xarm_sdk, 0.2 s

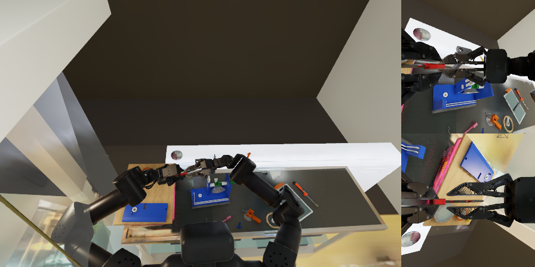R 506 62 228, 9 82 -57, 88 21 43, 10. L 482 90 262, 47 -56 -69, -88 -20 -43, 22. Camera -85 24 1179, 68 -4 -73, -3 -100 2
right.set_servo_cartesian([506.4, 62.1, 228.0, 143.1, -44.4, 131.0])
right.set_gripper_position(82)
left.set_servo_cartesian([482.0, 89.8, 262.2, -147.7, -35.7, -97.2])
left.set_gripper_position(180)

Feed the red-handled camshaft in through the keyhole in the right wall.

right.set_gripper_position(0)
left.set_servo_cartesian([466.5, 109.2, 284.7, -147.6, -35.6, -97.2])
left.set_gripper_position(184)
